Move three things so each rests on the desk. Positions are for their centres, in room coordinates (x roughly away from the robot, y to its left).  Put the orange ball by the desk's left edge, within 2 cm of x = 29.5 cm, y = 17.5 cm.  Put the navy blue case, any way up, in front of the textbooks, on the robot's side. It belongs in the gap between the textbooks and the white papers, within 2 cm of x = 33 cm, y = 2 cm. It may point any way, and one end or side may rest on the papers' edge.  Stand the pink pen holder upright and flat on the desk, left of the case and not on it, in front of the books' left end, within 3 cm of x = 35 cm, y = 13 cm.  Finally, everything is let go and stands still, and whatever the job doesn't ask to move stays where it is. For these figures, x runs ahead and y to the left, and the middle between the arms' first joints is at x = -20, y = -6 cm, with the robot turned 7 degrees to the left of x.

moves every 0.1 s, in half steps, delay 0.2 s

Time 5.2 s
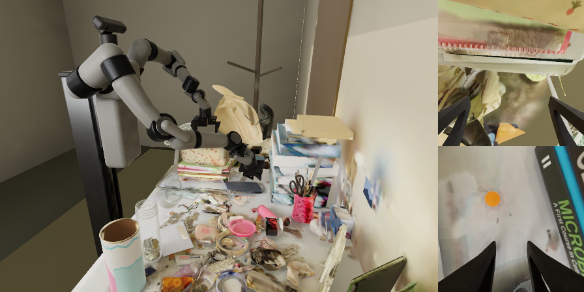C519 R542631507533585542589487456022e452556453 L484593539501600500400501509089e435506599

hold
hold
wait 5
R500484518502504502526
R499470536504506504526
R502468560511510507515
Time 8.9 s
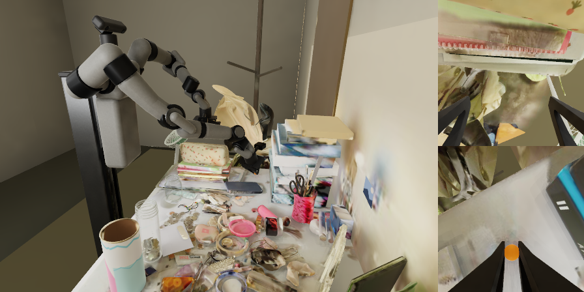C519 R543630523532586539576501434014e456551473 L484593539501600500400501509089e435506599

R468496545513540513500
R471504537513536509500
R475512531511526507500
R478518524507518507500
R487516515503510506500
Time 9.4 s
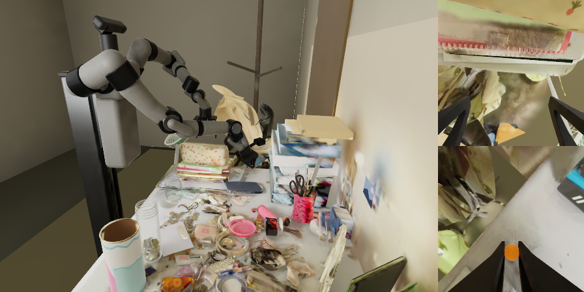C519 R538628532537586536552513415014e452556479 L484593539501600500400501509089e435506599

R491514513
R499506506
hold
R500500502502502500517
R500498504502502498517
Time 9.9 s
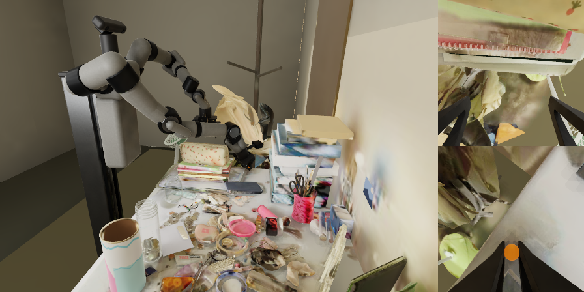C519 R536631534536586535548515414014e451556481 L484593539501600500400501509089e435506599

R500500504500502500512
Re506494497
hold
hold
hold
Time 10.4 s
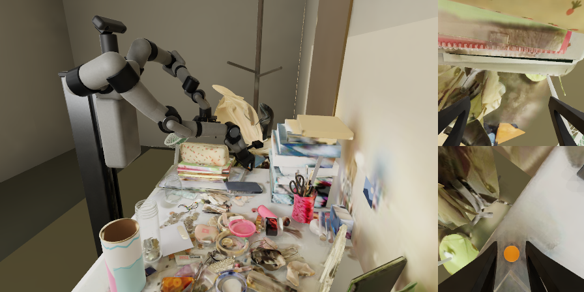C519 R536631534537586535547515413031e451556482 L484593539501600500400501509089e435506599

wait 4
R498486496
R495470494
R498466474498502502500
R494476454496504504500
R496490418493508507523
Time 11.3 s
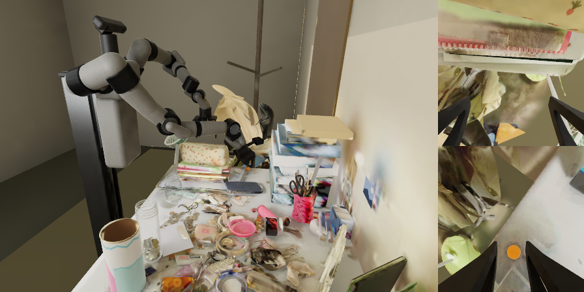C519 R537625534538585536547516413031e450559479 L484593539501600500400501509089e435506599

R498498398491508509523
R495500380490510505539
R490496376492510501527
R483494381495510494526
R471502382495510494513
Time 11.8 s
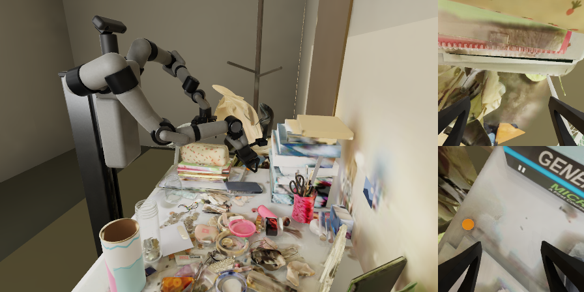C519 R537620510539588528540511409077e445566468 L484593539501600500400501509089e435506599

R467508391496510496507
R473506406496508496500
R480502436
R484502455500502500500
R488502479
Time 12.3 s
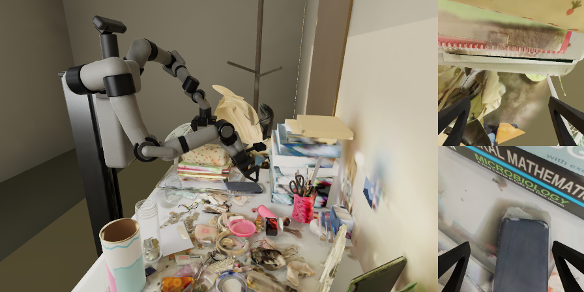C519 R533619487547586522534505406089e436574454 L484593539501600500400501509089e435506599

R491504493
R492506501
R494504501
R494504501
R494504501
R496502498
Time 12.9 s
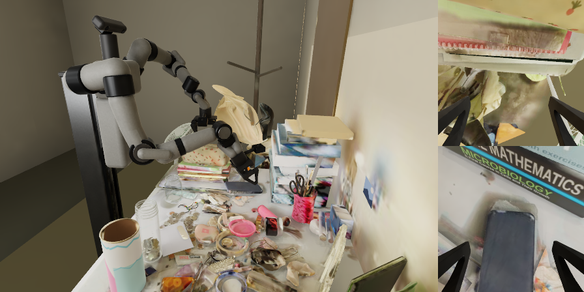C519 R532619484547586522534505406089e434575452 L484593539501600500400501509089e435506599

hold
hold
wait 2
R494514501495504513500
R490526503492506525500
R497530508492504521500
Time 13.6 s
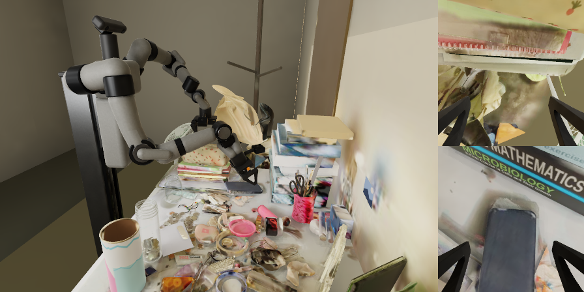C519 R530621483543588521533507406089e435575452 L484593539501600500400501509089e435506599

R509520505493504511500
R508522497494502505500
R508522497
R510510499
R508502499
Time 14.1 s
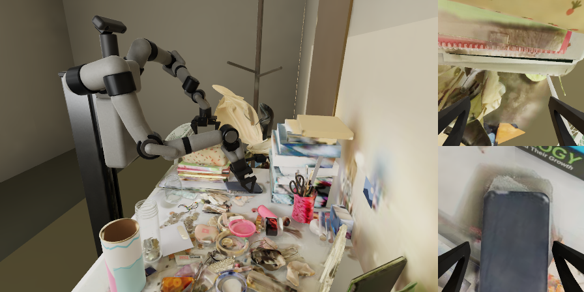C519 R528629484531593517530508405089e439572456 L484593539501600500400501509089e435506599

R508496501500500496471
R508498501500500496471
R508498501498500496483
R506498501498500496488
R504496502500500498488
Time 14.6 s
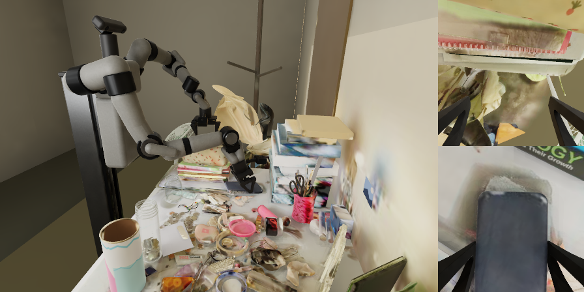C519 R529629484532593517529507405073e440572456 L484593539501600500400501509089e435506599

R504498502500500498488
R502498502
hold
hold
hold
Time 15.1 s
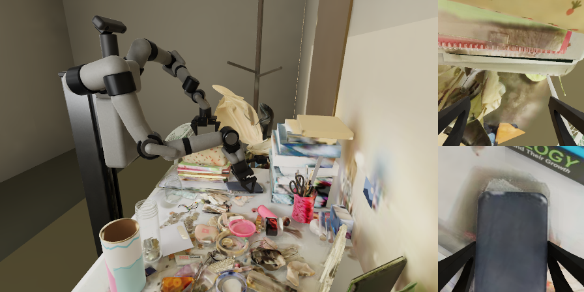C519 R529629484533593517529507405073e440572455 L484593539501600500400501509089e435506599

hold
R506484501501496494490
R511470505505492485490
R515474513504472484490
R512492521503456488490
R510504519499446494490
R517500514499444494490
R521498512499444492490
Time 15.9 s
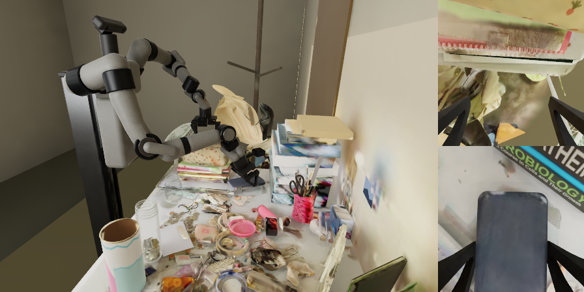C519 R532625491537588530556505417073e441567448 L484593539501600500400501509089e435506599

R523498512497446490490
R517504512499448492490
R515508513500452496490
R510516503500466498490
R506520503500478498490
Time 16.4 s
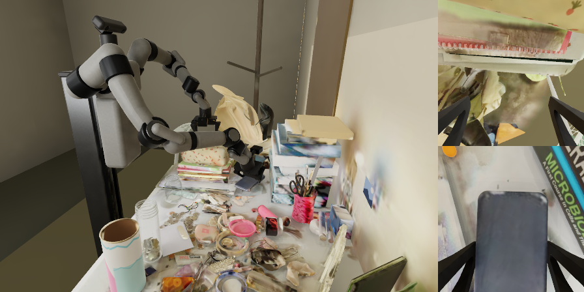C519 R536627497524586546588501453073e448556442 L484593539501600500400501509089e435506599

R501518508502488500490
R500514504500494502490
R500506500
R502500500
R502500498500500500514
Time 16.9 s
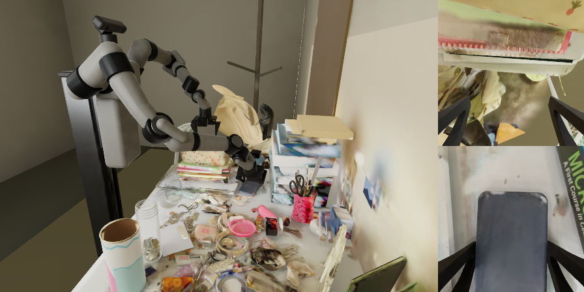C519 R536632498519586548593500463073e451554444 L484593539501600500400501509089e435506599

R502500496500500500511
R502500496500500502508
R502500496
R502498496
hold
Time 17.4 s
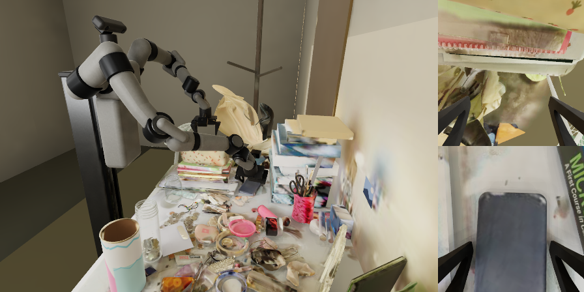C519 R536632498519586548593500463083e451553445 L484593539501600500400501509089e435506599

hold
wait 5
R500486496
R497472492
R492458475504508496500
R484458461507516493500
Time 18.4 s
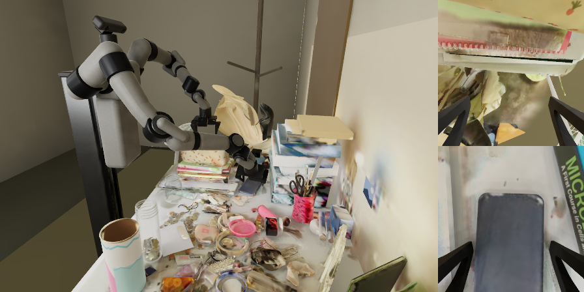C519 R537628497519585548593500463083e449554441 L484593539501600500400501509089e435506599

R475482432511530489507
R466506413515538487507
R466514401517542486500
R471512402517544486500
R489500409517540486500
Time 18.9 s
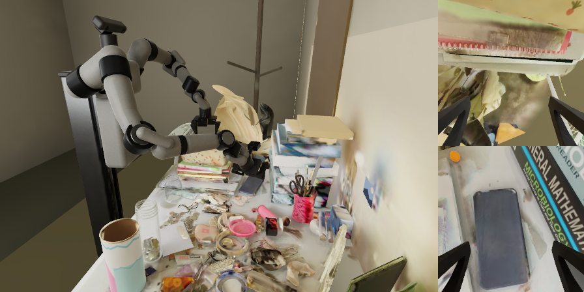C519 R534619483542575551581494441089e437558427 L484593539501600500400501509089e435506599

R504494413517536486500
R524488409515536487500
R536484412517532486500
R542482418517530486500
R546484413515532487500
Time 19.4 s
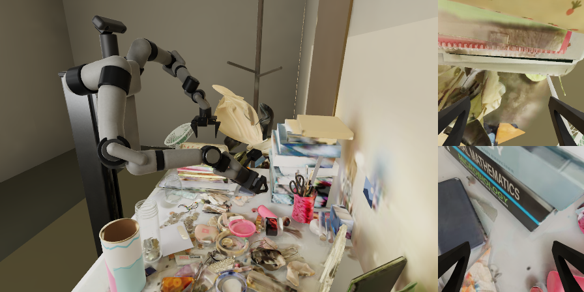C519 R539614460567560544557495418089e424565420 L484593539501600500400501509089e435506599

R543484428515532487500
R542484432513530485500
R535490442511526487500
R529494451509524489500
R521496470507516491500
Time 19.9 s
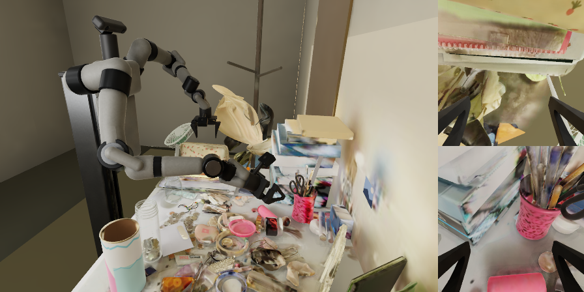C519 R550608438584546529534498406089e424568423 L484593539501600500400501509089e435506599

R514496479505512493500
R507500489502508496500
R502502496
hold
R498504502
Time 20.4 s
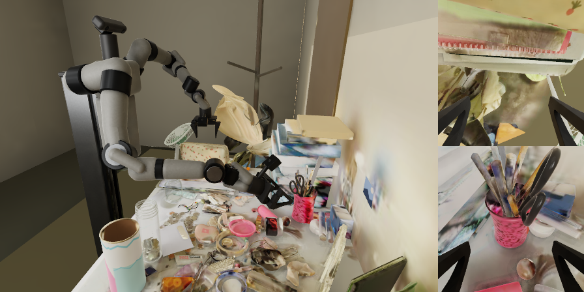C519 R554607433588541523525499403089e425569425 L484593539501600500400501509089e435506599

R498504502
R498504502
R498504502
R498504502
hold
hold
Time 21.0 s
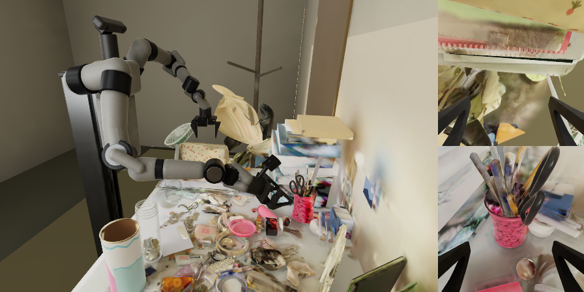C519 R554607433588541522525499403089e426570427 L484593539501600500400501509089e435506599

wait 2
R515502507502504496500
R529506513503510492500
R542508520503512492500
R548500524503512490500
R556492521501508492500
R558494515
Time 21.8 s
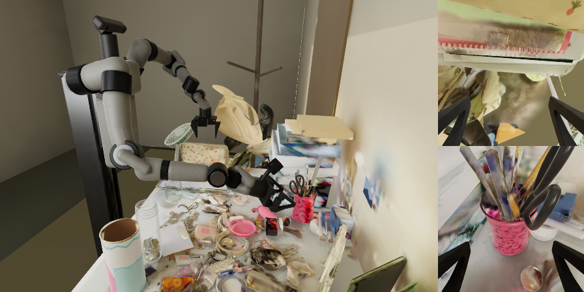C519 R560611436592536516516501401089e431570433 L484593539501600500400501509089e435506599

R549490505
R541484504
R531488507
R525494506
R516494504
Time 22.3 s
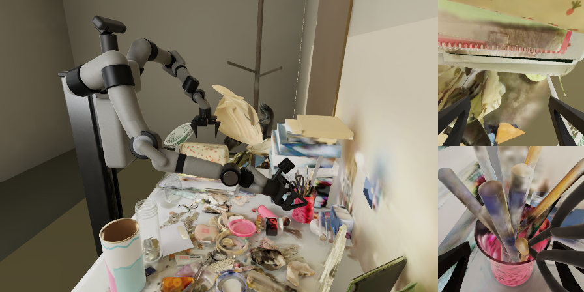C519 R569611438593535513514500401089e442565440 L484593539501600500400501509089e435506599

R512492503
R508492499500498498471
R504494498500498498471
R502496500500498500483
R502494500500498500485
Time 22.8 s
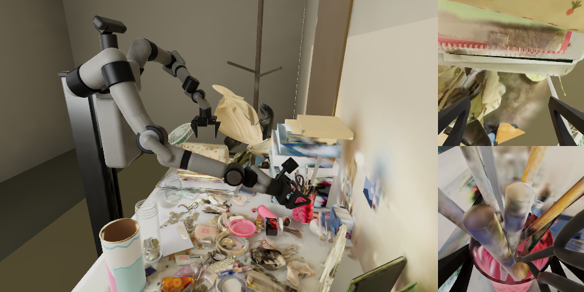C519 R572611438593534514514500401076e446562442 L484593539501600500400501509089e435506599

R502496500500498500485
R502496500500500500485
R502496498
R502496498
R502496498
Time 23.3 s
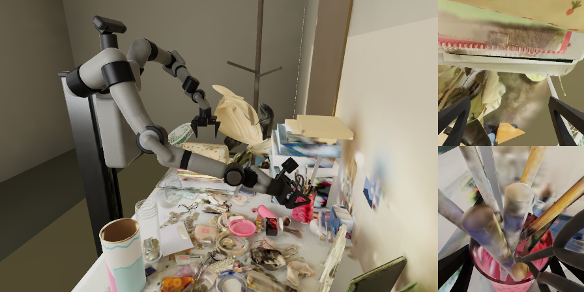C519 R572611438593534514515501401076e445562442 L484593539501600500400501509089e435506599

R502496498
R502496498
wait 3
R496482498
R490466499
R464460499500496498490
R438474498
R403492495498494504490
R383502499499490506490
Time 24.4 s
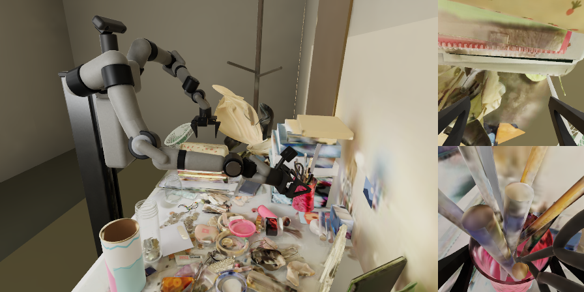C519 R568598439594531516517500401076e436567435 L484593539501600500400501509089e435506599

R381502511499486506490
R385502517499484506490
R406500529498482504490
R426506543500480502490
R449518577502474504490
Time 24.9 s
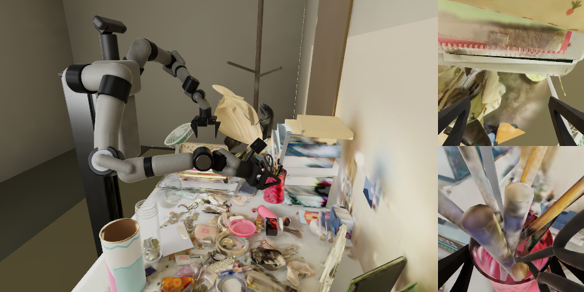C519 R542594442591533526528498404076e415573423 L484593539501600500400501509089e435506599

R467522596502472504490e493494493
R486522610500470502490e516494502
R502512608500470498490
R512510603502472498490
R512512607502474498490
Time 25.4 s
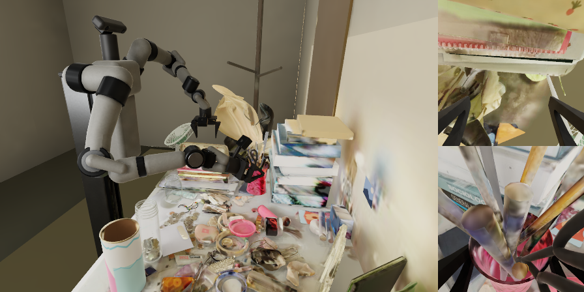C519 R535599465581536546550500413076e412572421 L484593539501600500400501509089e435506599

R511512615502472498490
R513512613504472498490
R517506611504472498490
R515504613502470498490
R515500617502470498490
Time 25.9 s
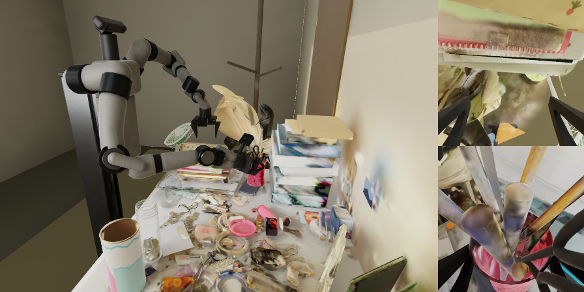C519 R538603490569536563568500426076e423572430 L484593539501600500400501509089e435506599

R519498615504470500490
R516496607504472500490
R515494597504476498490
R509506575504482498490
R503520556502486500490
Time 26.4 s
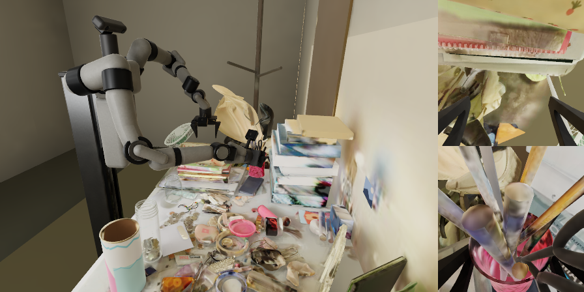C519 R543605514553535577582500443076e435570441 L484593539501600500400501509089e435506599

R497530532502490500490
R494526519
R495520511
R497516506
R495512507
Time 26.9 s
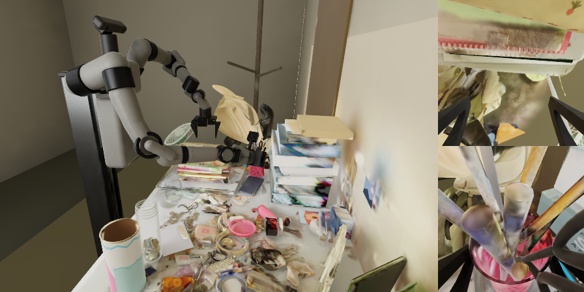C519 R543610521548535580586500449076e440569448 L484593539501600500400501509089e435506599

R493506509
R493504509
R493504507
R495504507
R495504507
R495504507
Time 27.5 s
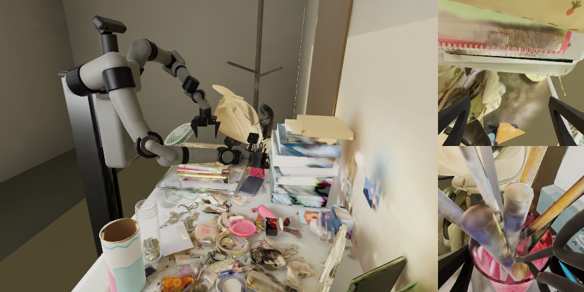C519 R544611521548534581586500449076e440569449 L484593539501600500400501509089e435506599

R496504502
R496504502
R496504500
R498504500
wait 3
R500502500498500500514
R500502500498500500510
R500500500500500500507
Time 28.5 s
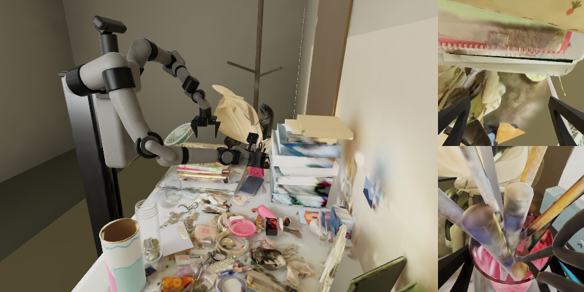C519 R543611521548534581586500449077e440569449 L484593539501600500400501509089e435506599

hold
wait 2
R491496485
R483492467
R472486438
R462488419
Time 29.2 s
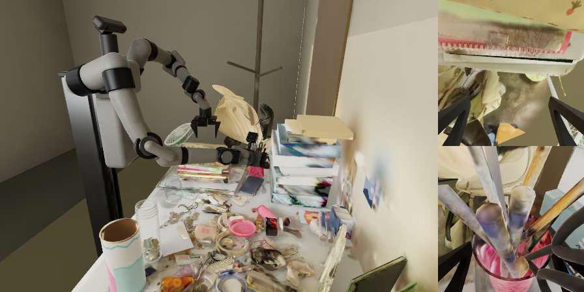C519 R543609520548533582586499450085e439569447 L484593539501600500400501509089e435506599

R468478417
R476472420
R490470437
R495476452
R496492476
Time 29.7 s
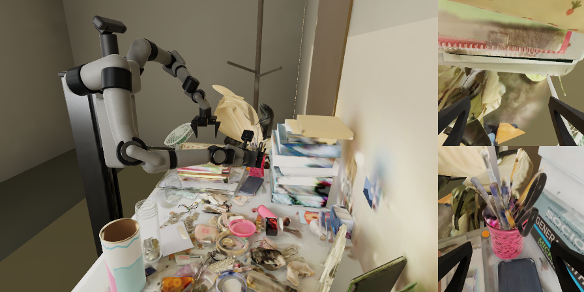C519 R536601502548533581586499450085e431569432 L484593539501600500400501509089e435506599

R499494490
R502498496
hold
hold
hold
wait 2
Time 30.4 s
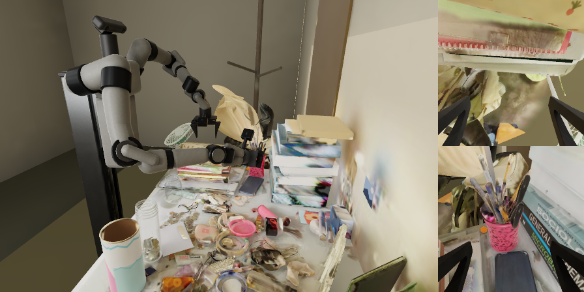C519 R535601500547533581586500450085e430568429 L484593539501600500400501509089e435506599

hold
hold
hold
hold
hold
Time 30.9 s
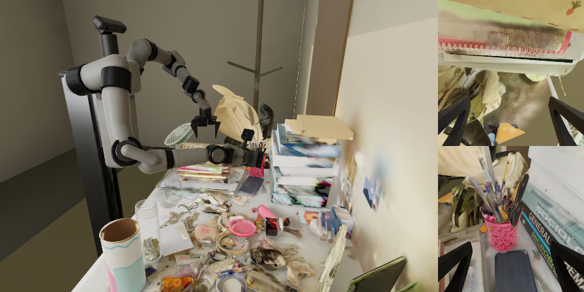C519 R535601500547534581586500450085e430568429 L484593539501600500400501509089e435506599

hold
hold
hold
hold
hold
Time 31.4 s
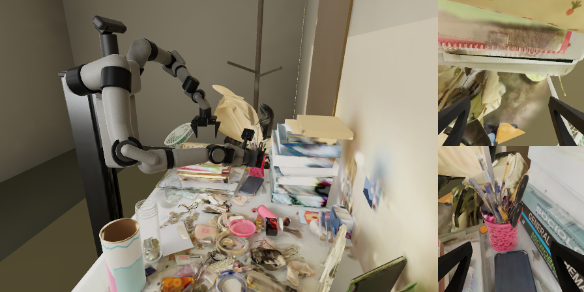C519 R535601500547534581586500450085e430568429 L484593539501600500400501509089e435506599

hold
hold
hold
hold
hold
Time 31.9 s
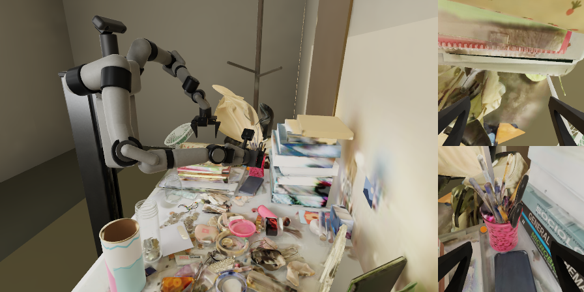C519 R535601500547534581586500450085e430568429 L484593539501600500400501509089e435506599

done
